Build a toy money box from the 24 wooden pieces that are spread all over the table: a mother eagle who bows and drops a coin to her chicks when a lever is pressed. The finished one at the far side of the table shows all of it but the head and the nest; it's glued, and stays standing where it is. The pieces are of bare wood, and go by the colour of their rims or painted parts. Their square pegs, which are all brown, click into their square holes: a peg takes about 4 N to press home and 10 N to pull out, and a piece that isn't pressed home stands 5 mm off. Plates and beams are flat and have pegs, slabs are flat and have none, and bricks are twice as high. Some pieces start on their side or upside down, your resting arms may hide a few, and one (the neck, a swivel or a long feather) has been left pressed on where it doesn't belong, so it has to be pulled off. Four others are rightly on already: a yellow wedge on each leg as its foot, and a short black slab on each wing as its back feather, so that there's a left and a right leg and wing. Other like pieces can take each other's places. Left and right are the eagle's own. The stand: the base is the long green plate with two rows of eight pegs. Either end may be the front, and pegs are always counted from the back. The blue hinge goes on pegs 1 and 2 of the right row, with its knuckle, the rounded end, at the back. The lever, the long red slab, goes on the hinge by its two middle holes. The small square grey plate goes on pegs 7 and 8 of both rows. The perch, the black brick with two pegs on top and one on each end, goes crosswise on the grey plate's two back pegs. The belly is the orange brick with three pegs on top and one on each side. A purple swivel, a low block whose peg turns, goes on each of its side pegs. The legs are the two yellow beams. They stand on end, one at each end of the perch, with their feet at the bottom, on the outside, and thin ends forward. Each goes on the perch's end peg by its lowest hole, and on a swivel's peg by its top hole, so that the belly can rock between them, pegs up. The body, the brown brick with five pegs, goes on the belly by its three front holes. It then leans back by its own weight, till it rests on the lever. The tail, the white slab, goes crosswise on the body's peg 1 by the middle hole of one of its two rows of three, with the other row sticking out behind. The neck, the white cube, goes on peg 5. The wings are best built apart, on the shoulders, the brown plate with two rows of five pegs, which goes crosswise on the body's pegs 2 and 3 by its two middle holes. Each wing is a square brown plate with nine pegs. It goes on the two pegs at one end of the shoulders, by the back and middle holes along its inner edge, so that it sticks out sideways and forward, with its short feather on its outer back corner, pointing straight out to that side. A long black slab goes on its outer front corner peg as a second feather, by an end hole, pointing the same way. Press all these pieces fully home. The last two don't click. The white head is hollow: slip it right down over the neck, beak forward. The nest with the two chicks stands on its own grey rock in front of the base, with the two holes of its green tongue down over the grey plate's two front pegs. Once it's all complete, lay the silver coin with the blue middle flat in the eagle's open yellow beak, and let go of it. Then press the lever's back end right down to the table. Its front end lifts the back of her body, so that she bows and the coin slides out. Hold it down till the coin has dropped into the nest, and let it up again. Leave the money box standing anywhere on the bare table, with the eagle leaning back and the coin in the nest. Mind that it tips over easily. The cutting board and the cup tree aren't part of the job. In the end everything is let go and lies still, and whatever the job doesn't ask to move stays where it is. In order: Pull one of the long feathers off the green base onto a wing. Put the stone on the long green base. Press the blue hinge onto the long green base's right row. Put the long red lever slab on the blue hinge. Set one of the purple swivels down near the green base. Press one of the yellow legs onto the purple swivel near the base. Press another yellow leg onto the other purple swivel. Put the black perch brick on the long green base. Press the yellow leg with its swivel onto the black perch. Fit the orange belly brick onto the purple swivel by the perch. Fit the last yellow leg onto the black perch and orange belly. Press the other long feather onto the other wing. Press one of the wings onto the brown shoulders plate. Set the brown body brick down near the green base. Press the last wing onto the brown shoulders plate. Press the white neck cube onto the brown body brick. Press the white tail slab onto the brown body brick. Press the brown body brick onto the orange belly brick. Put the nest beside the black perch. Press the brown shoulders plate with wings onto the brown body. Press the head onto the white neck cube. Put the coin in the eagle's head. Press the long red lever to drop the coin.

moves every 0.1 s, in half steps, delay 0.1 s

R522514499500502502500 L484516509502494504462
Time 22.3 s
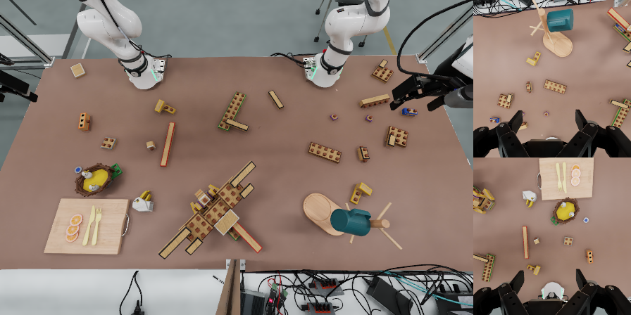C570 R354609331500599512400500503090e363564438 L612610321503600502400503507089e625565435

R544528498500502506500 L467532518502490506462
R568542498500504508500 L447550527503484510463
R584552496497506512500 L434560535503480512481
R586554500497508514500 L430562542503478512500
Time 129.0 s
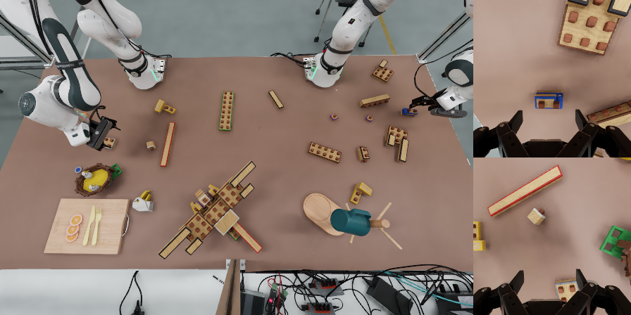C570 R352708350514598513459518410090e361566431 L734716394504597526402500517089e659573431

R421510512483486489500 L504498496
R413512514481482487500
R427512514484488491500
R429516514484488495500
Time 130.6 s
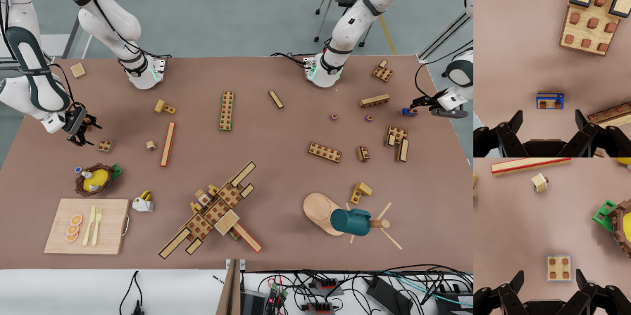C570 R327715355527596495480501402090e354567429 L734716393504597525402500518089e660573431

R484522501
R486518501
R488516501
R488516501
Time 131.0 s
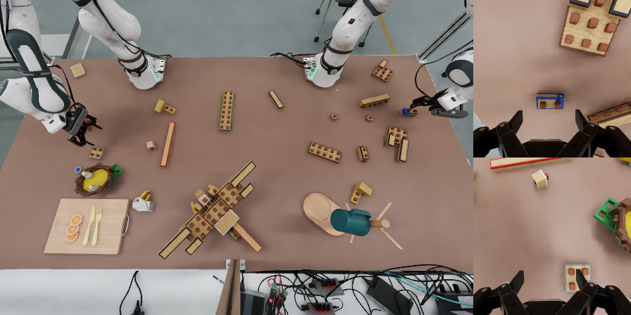C570 R326716355527596495481500402090e354567428 L734716393504597525402500518089e660573431

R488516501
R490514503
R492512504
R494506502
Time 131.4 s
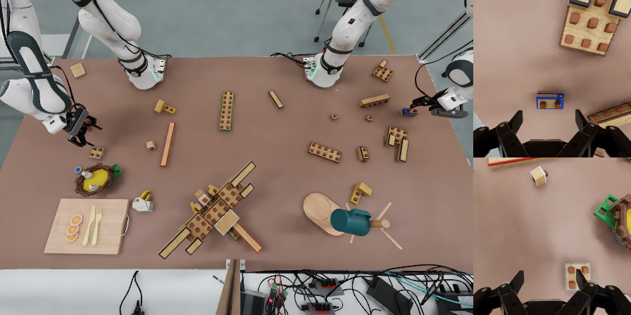C570 R325717355525597495480500402090e353568427 L734716393504597525402500518089e660573431

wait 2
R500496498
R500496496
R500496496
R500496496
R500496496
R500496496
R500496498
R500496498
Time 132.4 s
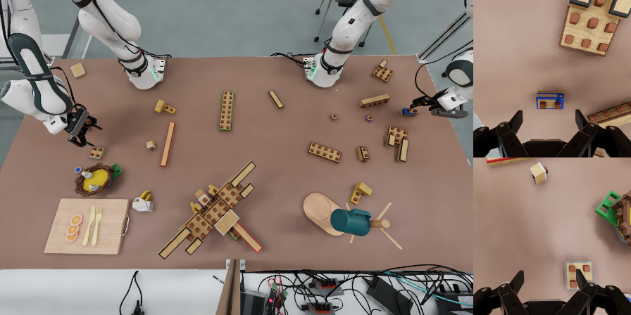C570 R324718355525597495480500402090e353568426 L734716393504597525402500518089e660573431

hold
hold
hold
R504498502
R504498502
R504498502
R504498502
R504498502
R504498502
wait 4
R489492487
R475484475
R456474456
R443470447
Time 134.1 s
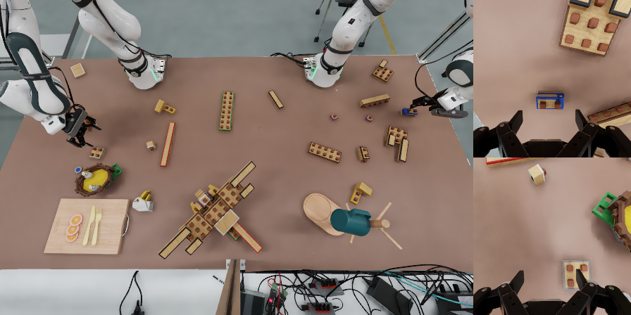C570 R323717354526596494480499402090e353568426 L734716393504597525402500517089e660573431

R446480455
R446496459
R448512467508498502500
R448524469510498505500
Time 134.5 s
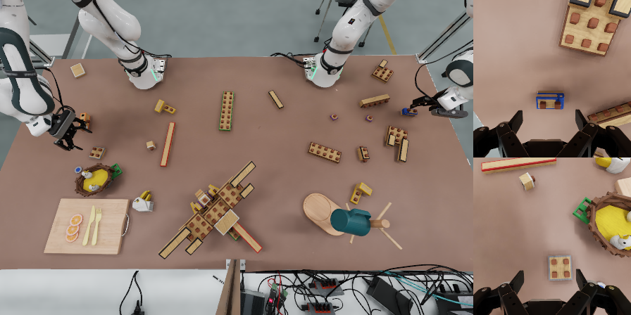C570 R319710347527596491479496402090e352568427 L734716394504597525402500517089e660573431

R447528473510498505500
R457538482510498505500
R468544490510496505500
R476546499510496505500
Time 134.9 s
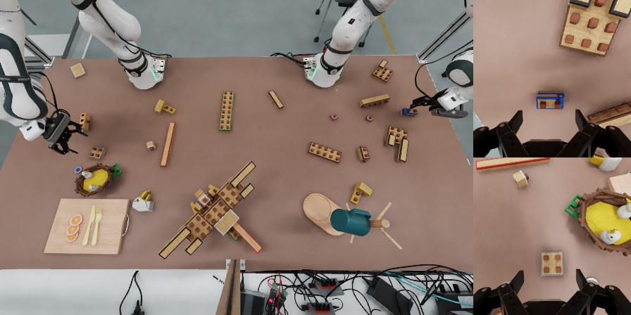C570 R315710342527596491479497402090e351570422 L734716394504597525402500517089e660573431

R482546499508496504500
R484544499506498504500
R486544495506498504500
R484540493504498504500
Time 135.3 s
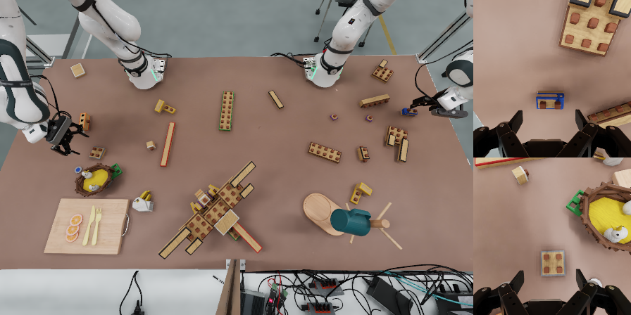C570 R315713342527596493479499402090e350571420 L734716394504597525402500517089e660573431

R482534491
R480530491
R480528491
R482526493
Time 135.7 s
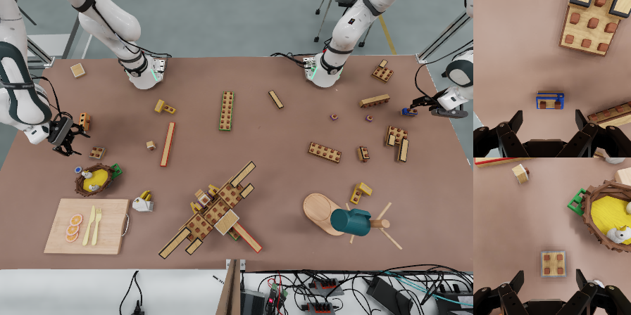C570 R315714342527596494480500402090e350572419 L734716394504597525402500517089e660573431

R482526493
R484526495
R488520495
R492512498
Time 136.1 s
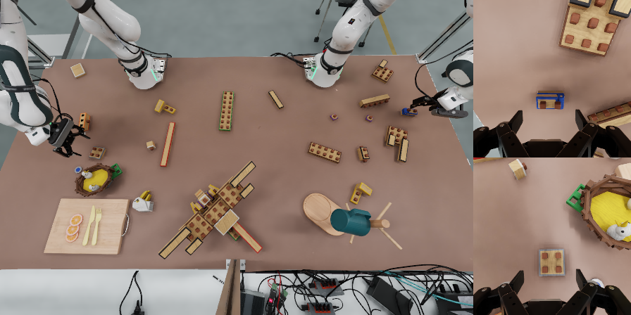C570 R313717342526596494480500402090e349573417 L735716393504597525402500517089e660573431

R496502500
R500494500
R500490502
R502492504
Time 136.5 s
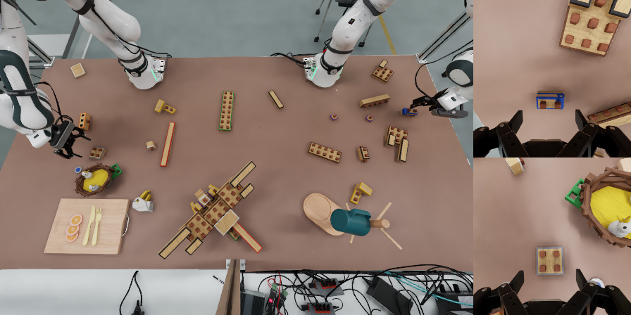C570 R312719341526596495480500402090e348575415 L735716393504597525402500517089e660573431

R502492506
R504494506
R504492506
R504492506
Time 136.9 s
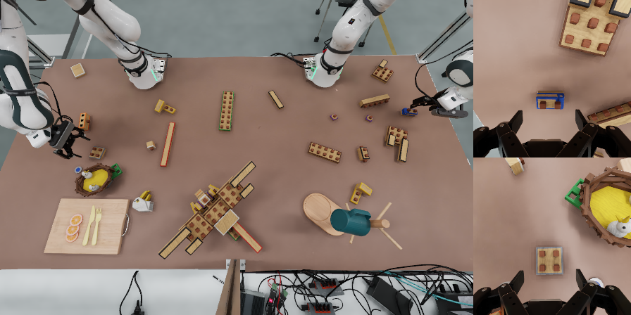C570 R312719341526597495480500402090e348575415 L735716393504597525402500517089e660573431

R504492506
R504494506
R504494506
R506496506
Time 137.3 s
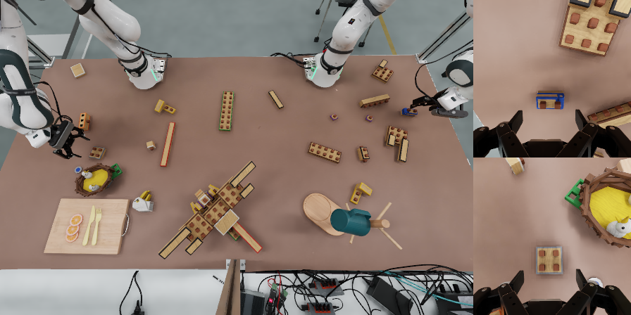C570 R312718340525597495481500402090e348574415 L735716393504597525402500517089e660573431

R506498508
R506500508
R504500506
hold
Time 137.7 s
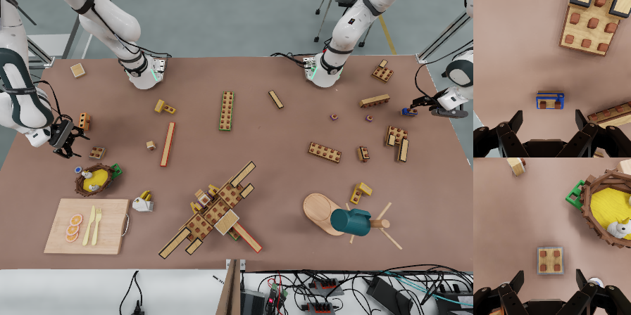C570 R313718341526597495480500402090e349574416 L735716393504597525402500517089e660573431

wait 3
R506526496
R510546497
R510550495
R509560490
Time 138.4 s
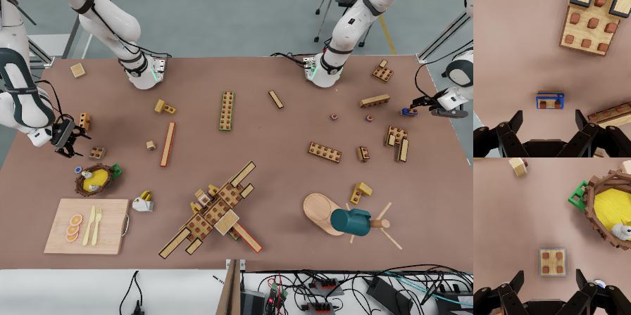C570 R314719342526596496481501402090e349574416 L735716393504597525402500517089e660573431

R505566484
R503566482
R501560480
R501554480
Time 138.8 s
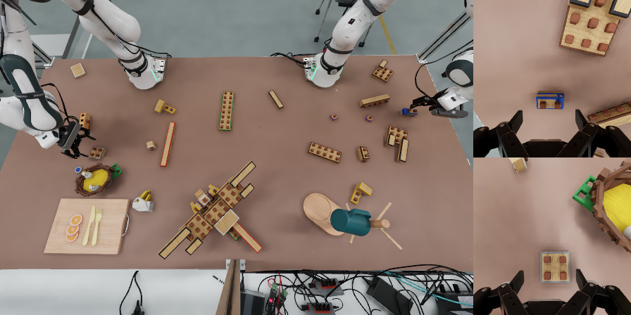C570 R316724343526597497481502402090e348576413 L735716393504597525402500517089e660573431

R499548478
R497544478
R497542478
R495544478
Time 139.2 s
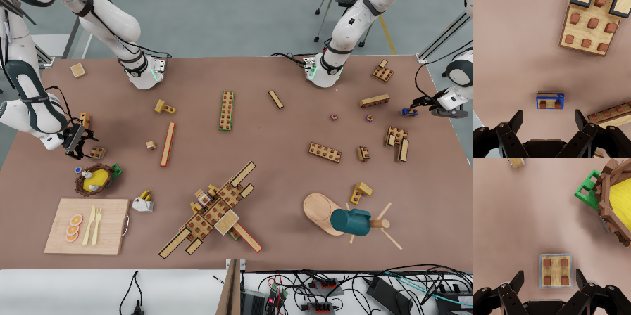C570 R317728343526597497480503402090e348577411 L735716393504597525402500517089e660573431

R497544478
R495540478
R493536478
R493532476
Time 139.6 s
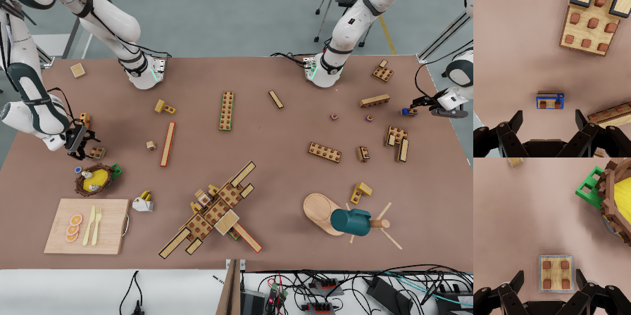C570 R318729343526597497480502402090e347578410 L735716393504597525402500517089e660573431

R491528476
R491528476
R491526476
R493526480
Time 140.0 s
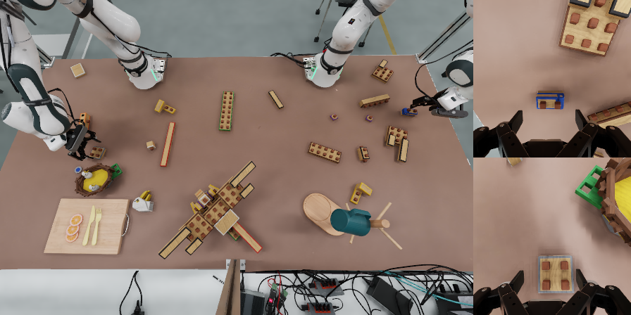C570 R318730343525597497480502402090e347578410 L735716393504597525402500517089e660573431

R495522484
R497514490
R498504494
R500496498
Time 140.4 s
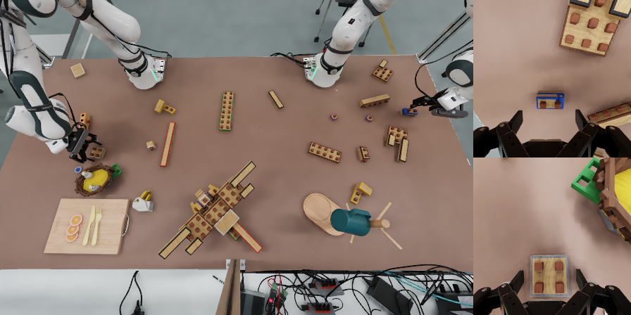C570 R317734341526597495480500402090e346581406 L735716393504597525402500517089e660573431

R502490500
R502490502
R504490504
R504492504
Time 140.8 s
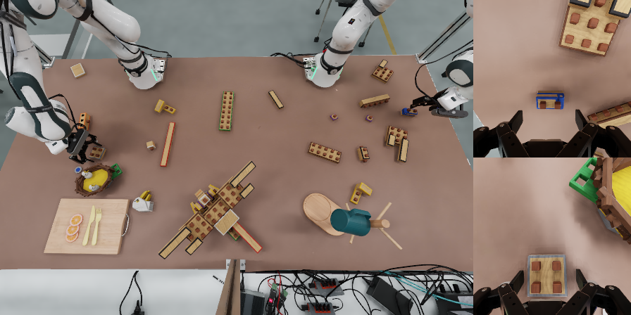C570 R316734340525597495480500402090e346582406 L735716393504597525402500517089e660573431

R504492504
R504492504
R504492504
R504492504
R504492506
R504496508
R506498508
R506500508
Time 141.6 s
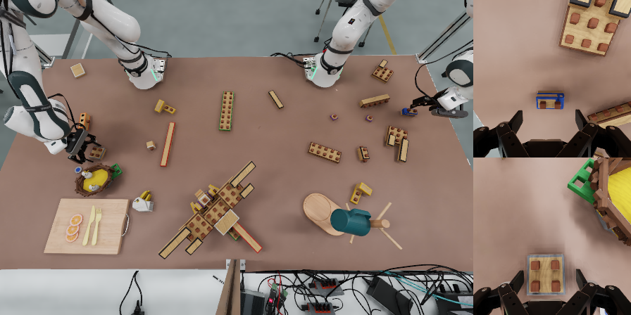C570 R316734339525597494480499402090e346581406 L735716393504597525402500517089e660573431

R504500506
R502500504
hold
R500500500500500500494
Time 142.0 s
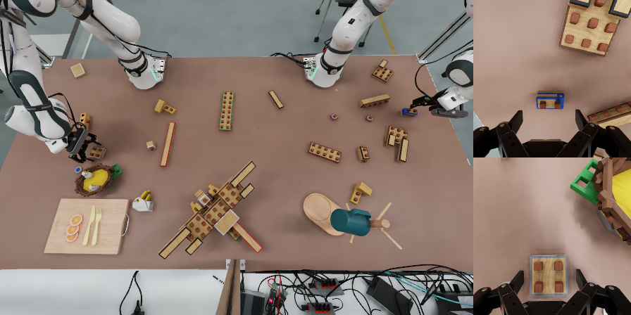C570 R317734341526597495480500402090e346581407 L734716394504597525402500517089e660573431

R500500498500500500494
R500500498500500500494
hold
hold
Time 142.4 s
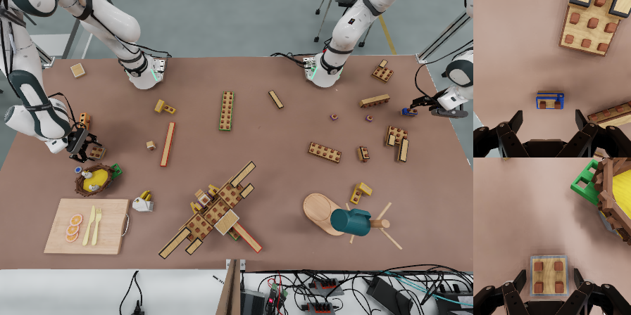C570 R317733341526596495480500402084e346581407 L734716394504597525402500517089e660573431

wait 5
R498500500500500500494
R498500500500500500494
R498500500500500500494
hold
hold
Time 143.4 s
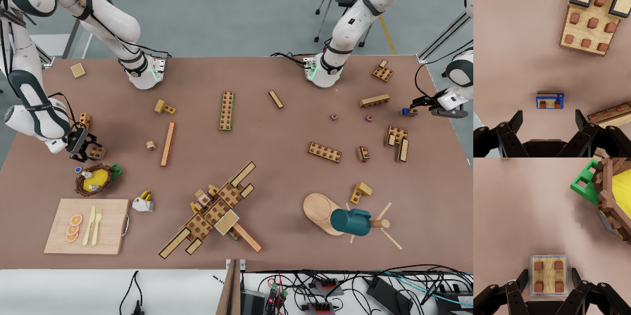C570 R317733341526596495480500402078e346581407 L734716394504597525402500517089e659573431

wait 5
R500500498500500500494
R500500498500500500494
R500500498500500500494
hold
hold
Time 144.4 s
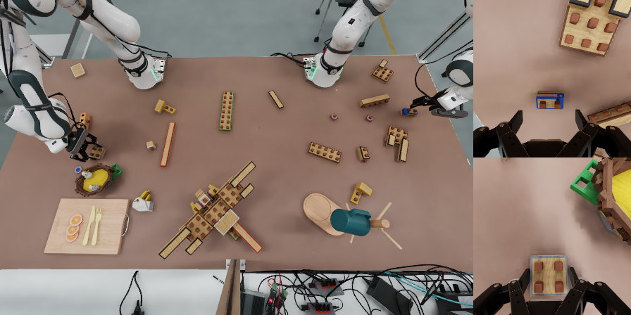C570 R317733341526596495480500402072e346581407 L734716394504597525402500517089e659573431

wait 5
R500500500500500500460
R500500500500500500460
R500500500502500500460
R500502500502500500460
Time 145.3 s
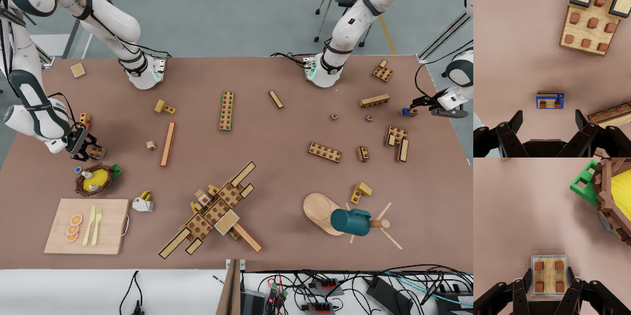C570 R317733340526596494480500402063e346581407 L734716394504597525402500517089e659573431

R500502500502500500460
R498502500500500502460
hold
hold
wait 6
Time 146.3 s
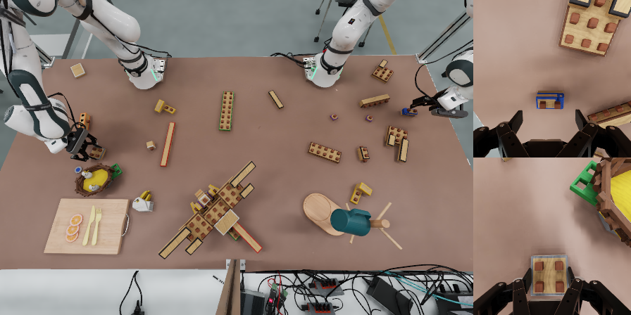C570 R317733340526596494480500402063e346581407 L734716394504597525402500517089e659573431

hold
hold
R502502504
R502502504
R502502504
R500502504
R500502504
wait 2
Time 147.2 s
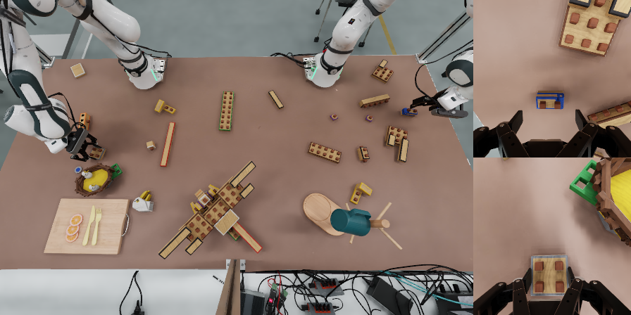C570 R317733340525597494480500402063e346581407 L734716394504597525402500517089e659573431

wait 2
R500494500
R500488500
R500474500
R500462500
R514440503500498498490
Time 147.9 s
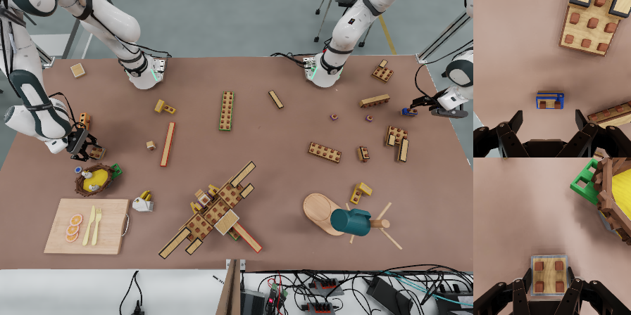C570 R316733340525597495480500402063e347580407 L734716394504597525402500517089e659573431

R528420507500494498490
R555416517498486498490
R577418526498480500490
R590424533498476500490
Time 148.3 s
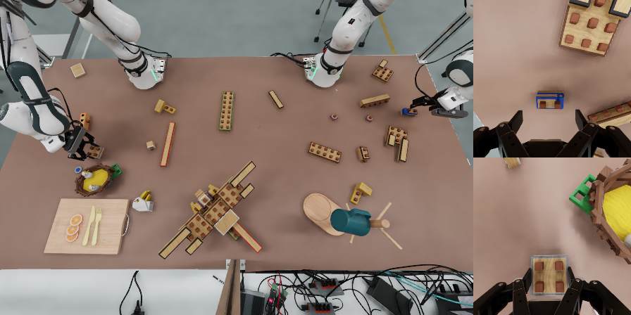C570 R319726340523597496484500401063e349577411 L734716394504597525402500517089e659573431

R600436537498474500490
R602444537498472500490
R600448537498472500490
R577458530498480500490
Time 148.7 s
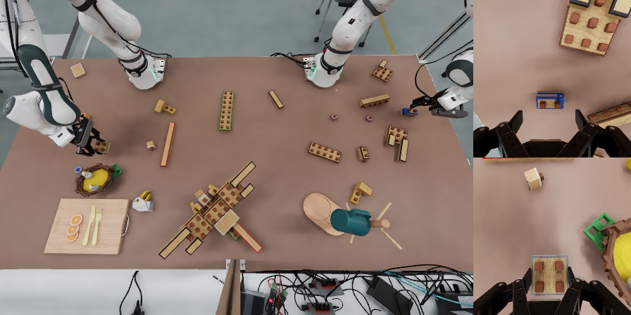C570 R331720343523597498496499400063e354571419 L734716394504597525402500517089e659573431

R575462528498480502490
R575464528498478502490
R585464528498476502490
R571466522498480502490
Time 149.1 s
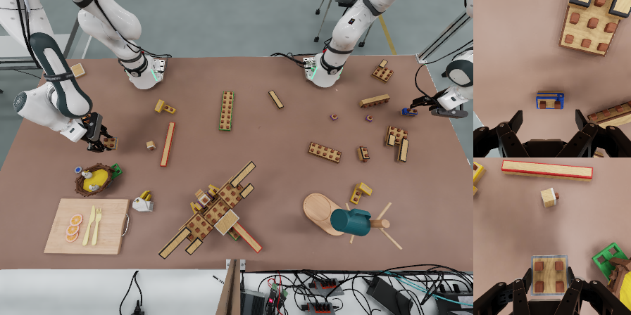C570 R345716347521598502510500400063e358568426 L734716394504597525402500517089e659573431

R575466522496480502490
R577466524496478502490
R585466526496476502490
R569470522496480502490
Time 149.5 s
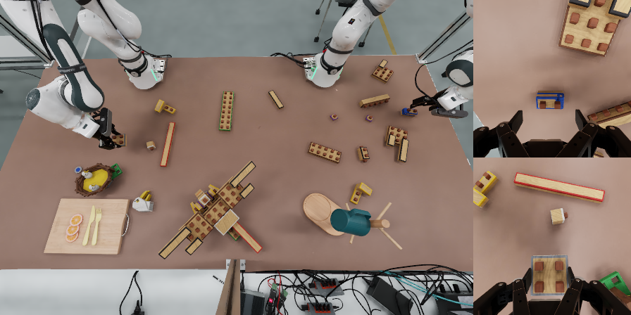C570 R357713350520598504521500402063e361566430 L734716394504597525402500517089e659573431

R573470522496480502490
R575472522498478502490
R583472524498476502490
R569476522498480500490
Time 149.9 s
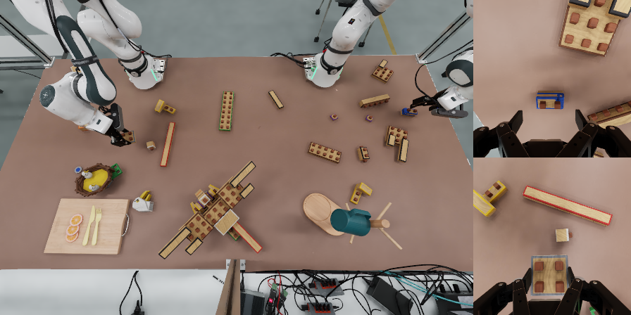C570 R369711352518598506533500405063e364565434 L734716394504597525402500517089e659573431

R573476524498480500490
R575476524498478500490
R585476526498474500490
R571476522500480500490
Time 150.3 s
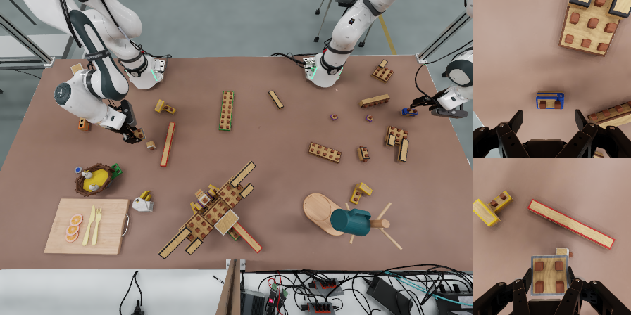C570 R380710355517598508543500410063e366564437 L734716394504597525402500517089e659573431

R573478522500480500490
R575478524500478500490
R583480526500474500490
R569480522502480500490
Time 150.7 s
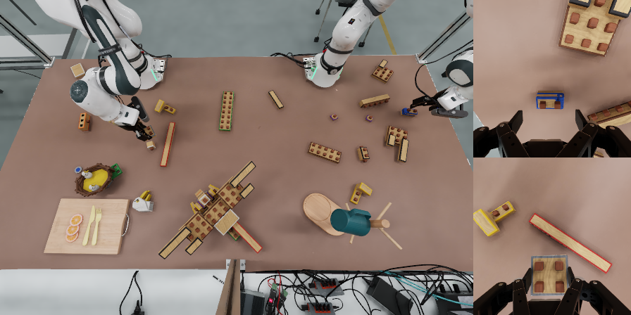C570 R392710358515598509553500415063e369564438 L734716394504597525402500517089e659573431

R573480522502478500490
R577480520502478500490
R587480521502474498490
R573480514502480498490
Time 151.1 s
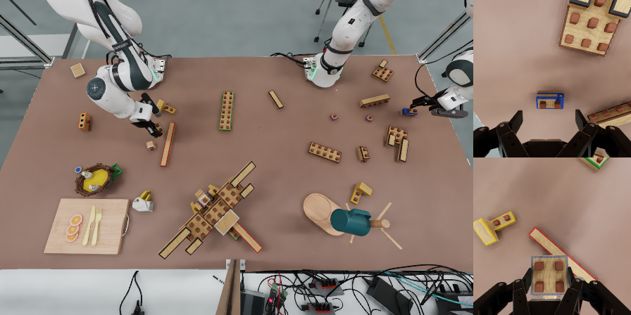C570 R403710362513599511563500422063e371564439 L734716394504597526402500517089e659573431

R577482512504478498490
R582486510504478498490
R592488511506474498490
R580492506506480498490
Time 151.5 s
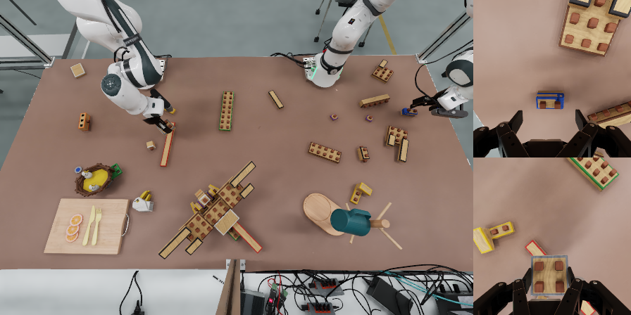C570 R413709365512599512570500429063e372564439 L734716394504597525402500517089e659573431

R584500506506478498490
R588506507508478500490
R598510509508474500490
R586508504508480498490
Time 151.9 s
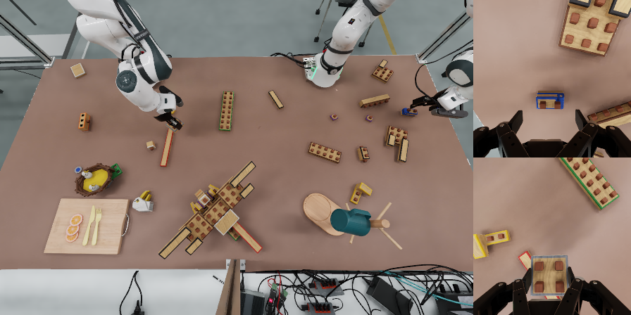C570 R424708368510599513578500438063e375564439 L734716394504597525402500517089e659573431

R590510505508478498490
R590510505510478499490
R600510507510474499490
R586508504510480499490
